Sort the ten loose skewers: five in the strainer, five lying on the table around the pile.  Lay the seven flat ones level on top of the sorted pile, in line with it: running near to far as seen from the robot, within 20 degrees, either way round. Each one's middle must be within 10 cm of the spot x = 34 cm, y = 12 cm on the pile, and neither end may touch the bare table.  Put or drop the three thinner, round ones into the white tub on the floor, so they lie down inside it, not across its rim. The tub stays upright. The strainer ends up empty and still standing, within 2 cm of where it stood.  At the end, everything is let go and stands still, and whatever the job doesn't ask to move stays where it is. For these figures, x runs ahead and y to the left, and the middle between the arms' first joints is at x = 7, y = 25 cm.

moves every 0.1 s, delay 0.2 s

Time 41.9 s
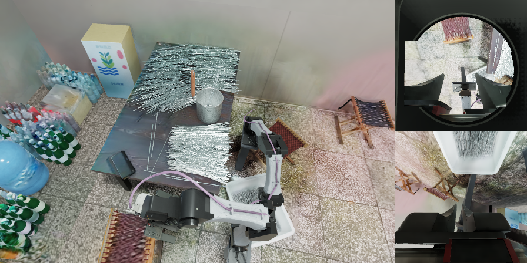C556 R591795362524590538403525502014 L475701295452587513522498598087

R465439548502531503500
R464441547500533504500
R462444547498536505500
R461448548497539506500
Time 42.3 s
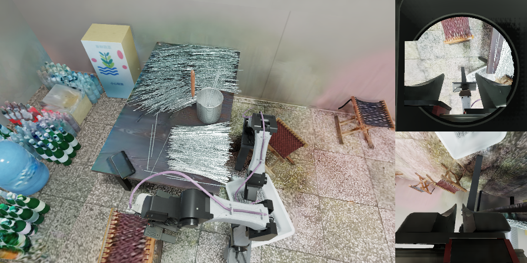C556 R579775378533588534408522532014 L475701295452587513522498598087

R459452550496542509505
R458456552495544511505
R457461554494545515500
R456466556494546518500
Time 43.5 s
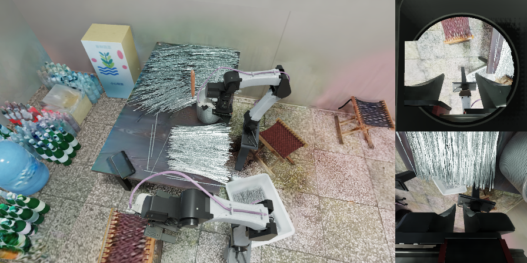C556 R538734430482596480513522597019 L475701295452587513522498598087

R490475562505543526500
R494478562504543525500
R500486563501544524500
R503492563498544523500
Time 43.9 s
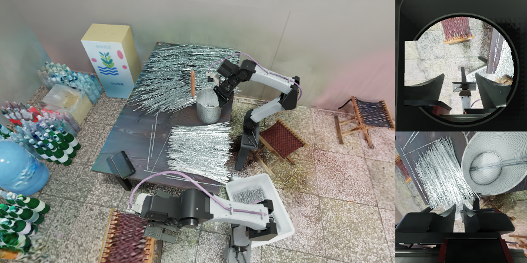C556 R531724451446584504549528582019 L475701295452587513522498598087

R507501564495542523500
R509507566493541524500
R507516555492531519500
R503521543491522515500
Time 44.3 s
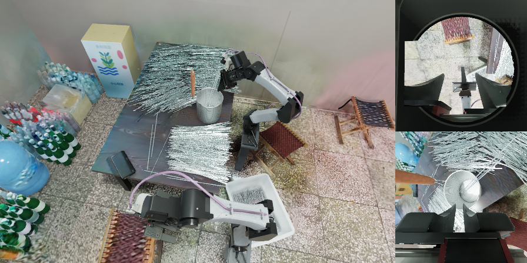C556 R531720477434565538574544552019 L475701295452587513522498598087

R498520527492512509500
R496518517493506505500
R496512509496503503500
R498510507498502502500
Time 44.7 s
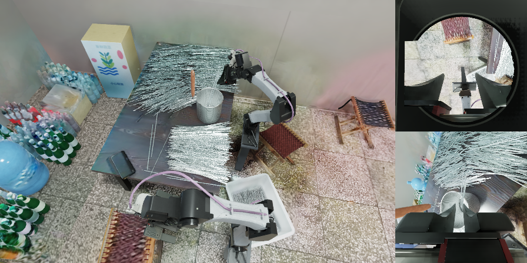C556 R532724492436558550576557531019 L475701295452587513522498598087

R500508504
R502506503
R502505501
R502505501
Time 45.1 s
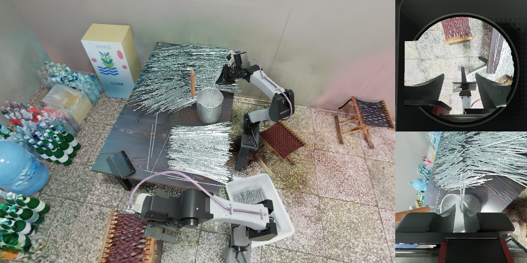C556 R530726494435558549575559530019 L475701295452587513522498598087

R502505501
R502505501
R502503501
R502501501
hold
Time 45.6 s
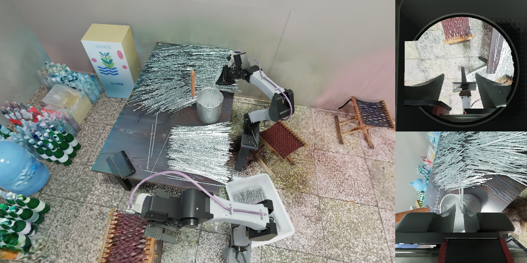C556 R531727494435558549575559529019 L475701295452587513522498598087

hold
hold
hold
hold
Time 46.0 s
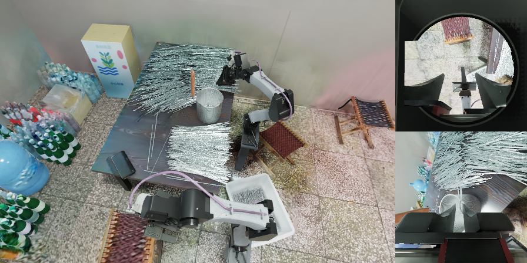C556 R531728494435558550575560528019 L475701295452587513522498598087

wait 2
R498504506
R496508511
R496511512
R498513509498500498500
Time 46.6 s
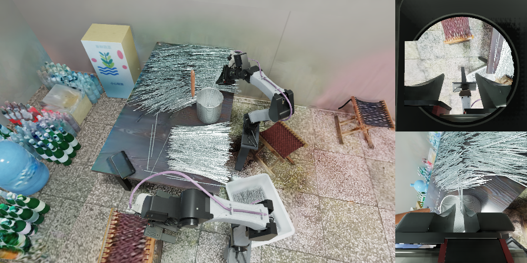C556 R530727495435556551575560529019 L475701295452587513522498598087

R499508504
R499505502
R499503501
R499504501
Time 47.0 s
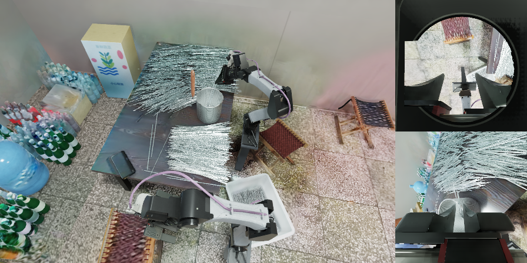C556 R530729498436557551575560528019 L475701295452587513522498598087

R499504501
R499504501499499499492
R500503500499499499492
R500501500500499499495
hold
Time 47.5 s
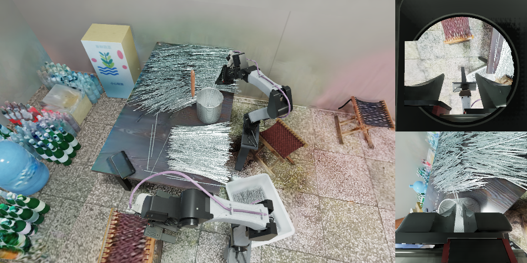C556 R530730498436558551575560528014 L475701295452587513522498598087

hold
hold
R500499500500500500488
R500499500500500500488
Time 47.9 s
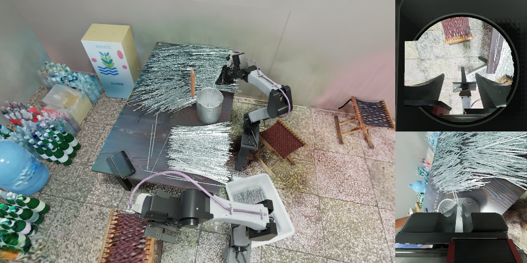C556 R530730498436558550576559528012 L475701295452587513522498598087

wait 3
R500496501501500500498
R500493501502499499498
R502485500503498497498
R504476500504498495498
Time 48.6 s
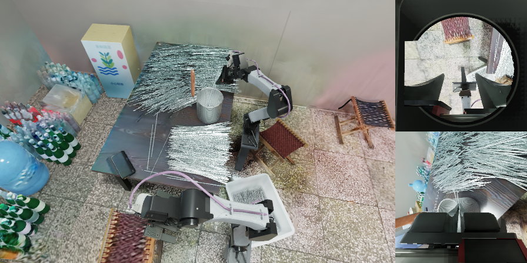C556 R529730498435558550575559529002 L475701295452587513522498598087

R502465501504504490498
R500457501505509486498
R499466505506509490498
R501479508506508495498
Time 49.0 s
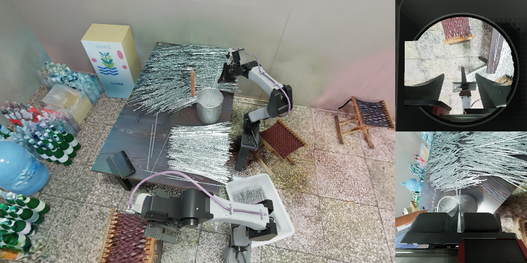C556 R532725496442565549581551528002 L475701295452587513522498598087

R503492508503507498498
R501493505502504500498
R499491503502503501498
R498490502
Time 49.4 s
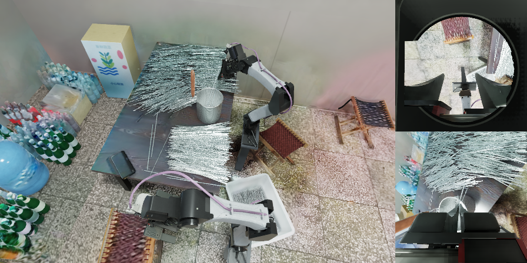C556 R532720497450567554586544526002 L475701295452587513522498598087

R498491502
R499495501
hold
hold
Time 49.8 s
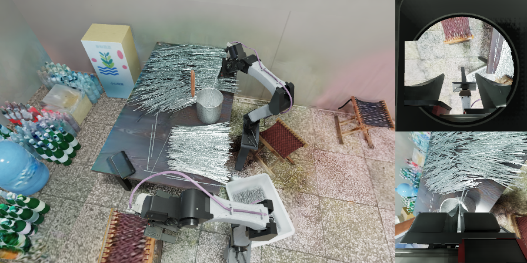C556 R531718498450566556586544524002 L475701295452587513522498598087

hold
R501484505501498501498
R502469510501498502498
R499453512503495504498
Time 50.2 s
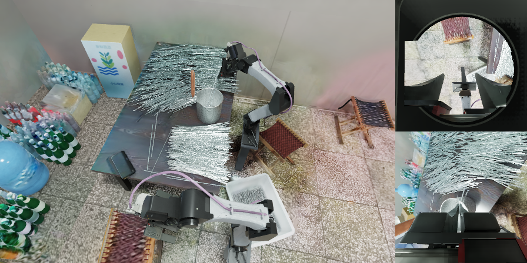C556 R531718498451566556587544524002 L475701295452587513522498598087

R498448511504492506498
R496445505505489506498
R495444501506487507498
R491438489508482507498
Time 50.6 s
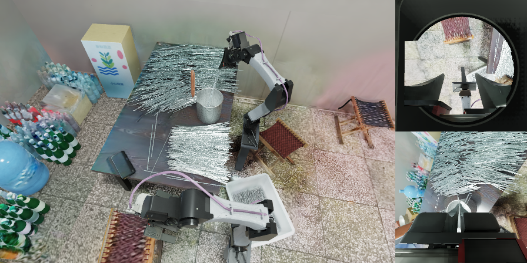C556 R532702502448563558585546526002 L475701295452587513522498598087

R488434480509478507498
R480448458507471503498
R474465442505467498498
R471496430501464490498
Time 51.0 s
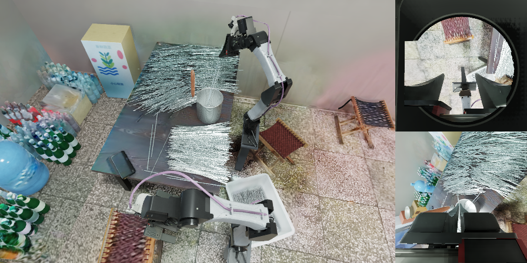C556 R530681498436556553577549541002 L475701295452587513522498598087

R471515429499465485498
R476532433499467480498
R481540439501469478498
R484547444503471476498
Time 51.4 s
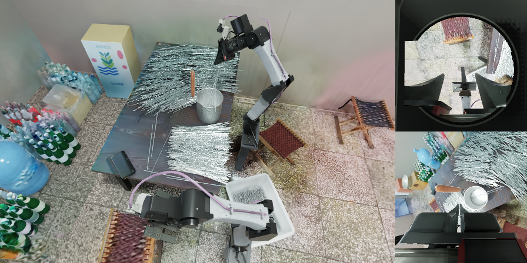C556 R521678472426564523559544568002 L475701295452587513522498598087

R486555445504472473498
R484564450505474469498
R482569455505476467498
R477573463504481467498
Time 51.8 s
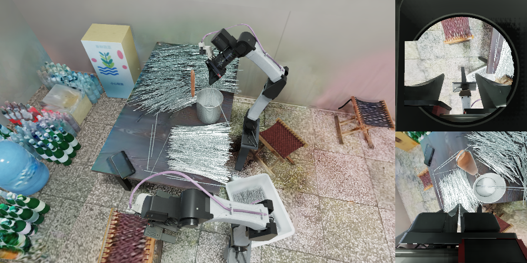C556 R515691449440580498538531587002 L475701295452587513522498598087

R474575469502484468498
R472577475498488470498
R472578478495491471498
R471578481489494474498
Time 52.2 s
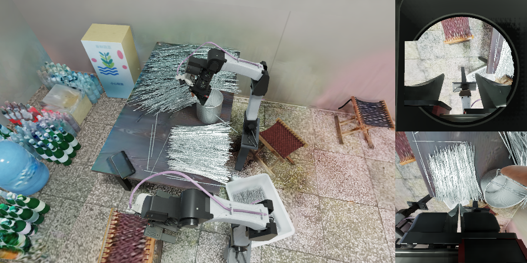C556 R505712435472595490525518595002 L475701295452587513522498598087

R469576481485495476498
R468574481480497481498
R467571481477498485498
R472567486476500488498
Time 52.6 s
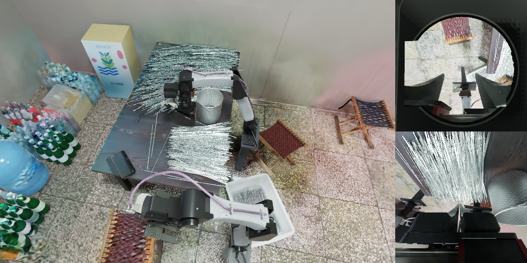C556 R495739430503598482525517595002 L475701295452587513522498598087

R475564490476502491498
R484552492480502495498
R491540493484502497498
R497519494489501499498
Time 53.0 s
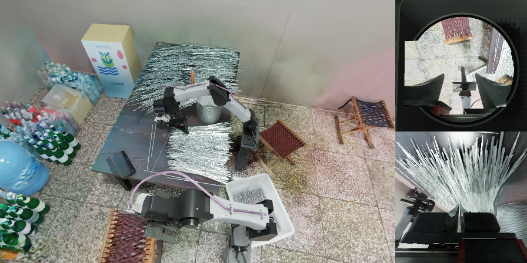C556 R486763426517592464530530591002 L475701295452587513522498598087

R502510496492500499498
R503506498494500498498
R504507499495500498498
R504507499495500498498
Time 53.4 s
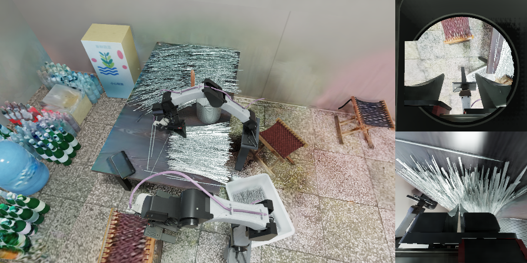C556 R483769425516589457531536588002 L475701295452587513522498598087

R504507499495500498498
R504507500496500498498
R504506500497500498498
R504504499
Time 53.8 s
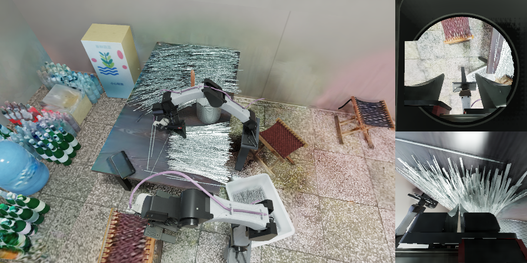C556 R483769425516588455531539587002 L475701295452587513522498598087

R503502499
hold
hold
hold
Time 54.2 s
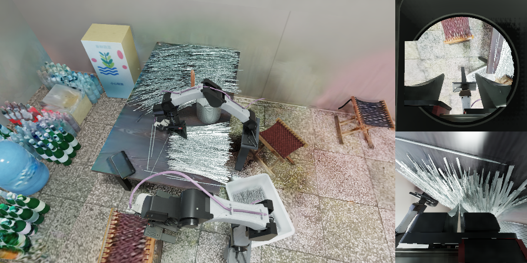C556 R484770425518586453531540586002 L475701295452587513522498598087

hold
R500500501501500500514
R500499500501500500513
R500499500501500500510
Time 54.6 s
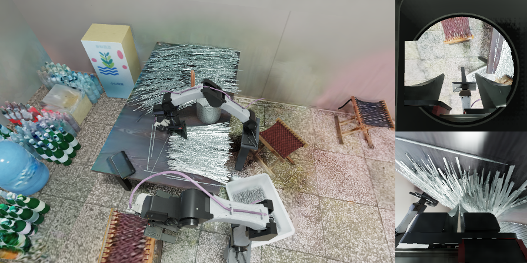C556 R484770425518586453531540586003 L475701295452587513522498598087

R500499500
R504483502503499502500
R508468504506498504500
R521448510515495512500
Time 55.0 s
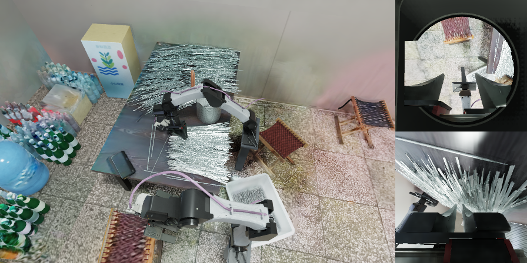C556 R484770425518586453531540586014 L475701295452587513522498598087

R531429515522492521500
R537421520526493529500
R540426522527494532500
R546437527525499532500
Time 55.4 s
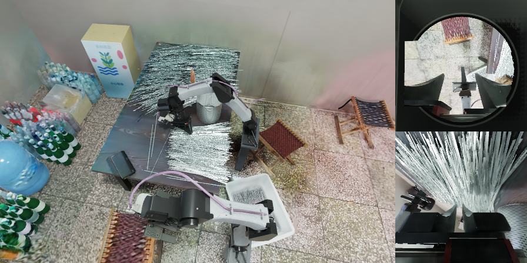C556 R493758428511593465525532591014 L475701295452587513522498598087

R547445530523503532500
R547449535520510534505
R546451539517515536505
R542460547511525535500
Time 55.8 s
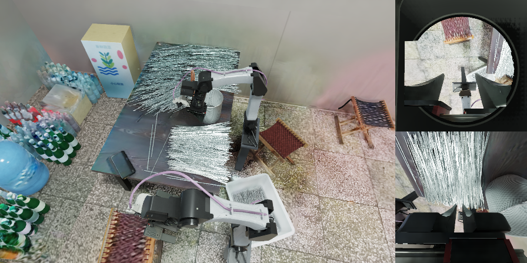C556 R508737434475596485513518597015 L475701295452587513522498598087

R537469556506534533500
R529481560500541527500
R523488560494542523500
R520494560488543520500
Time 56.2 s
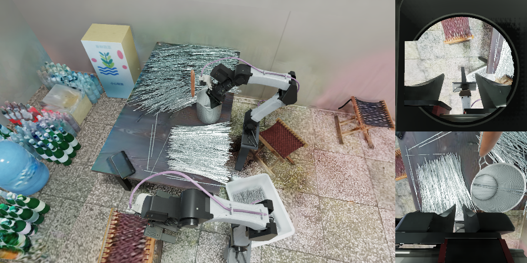C556 R521724449437577508532517593019 L475701295452587513522498598087

R519497557484541519500
R519499556481538521500
R519501556481536522500
R513505546484526519500
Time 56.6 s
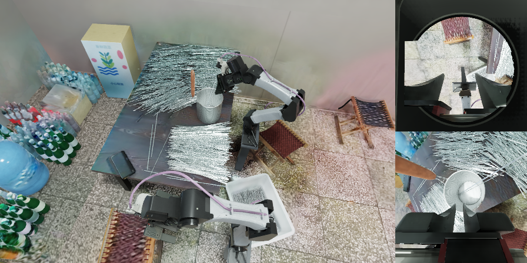C556 R528722474433564537569535563019 L475701295452587513522498598087

R505509537487517515500
R496509522491507510500
R493507513494503507500
R493503506497500504500
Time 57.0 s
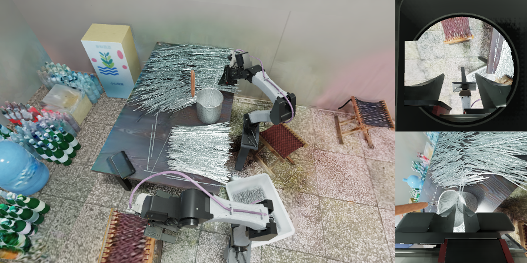C556 R533726492437559550577554533019 L475701295452587513522498598087

R495501505499500503500
R497499503
hold
R500498500
